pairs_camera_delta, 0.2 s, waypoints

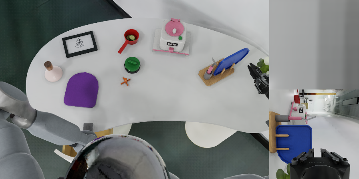R 463 -92 1092, -49 -81 33, 0 -38 -93, 19. L -192 287 1339, 0 26 96, 100 -1 0, 62. Camera 1143, 0 -39 -92

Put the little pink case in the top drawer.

R: position x=+0 y=+0 z=+0 rotation rx=-0.1 ry=+0.0 rz=+0.0 grip=+1 | L: position x=+0 y=-1 z=-2 rotation rx=+0.1 ry=+0.1 rz=-0.1 grip=+12
